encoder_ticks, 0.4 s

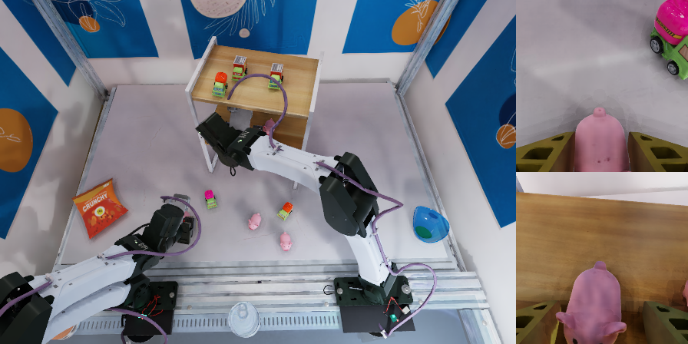R joints 51 122 103 -33 50 43, 425 24 179, 84 -16 -51, -17 -99 2, 52. L joints -35 54 6 -1 -16 -18, 212 214 20, 67 -14 -73, -21 -98 0, 31. Camera -110 -11 850, 50 0 -87, -2 -100 -1
2631,3437,3223,1673,2614,2533,52,1645,2661,2120,2038,1865,1842,31

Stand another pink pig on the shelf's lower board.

2688,3384,3173,1621,2646,2604,52,1618,2495,2194,1798,1849,1824,26
